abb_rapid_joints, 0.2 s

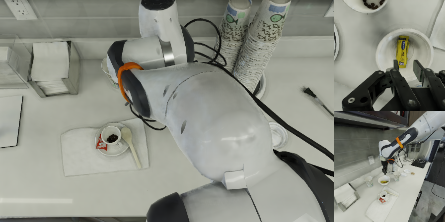R joints 18 34 3 -90 -2 126 -13, 655 250 147, 1 0 -100, -59 81 0, 32. Camera 204 157 893, 44 7 -89, 14 -99 -1
MoveAbsJ [18.0,34.2,3.4,-90.4,-2.2,126.1,-13.1], vmax, fine, tool0;
g_MoveTo 32.5;

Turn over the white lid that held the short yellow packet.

MoveAbsJ [12.2,28.5,4.5,-97.4,4.1,126.4,-19.0], vmax, fine, tool0;
g_MoveTo 32.6;
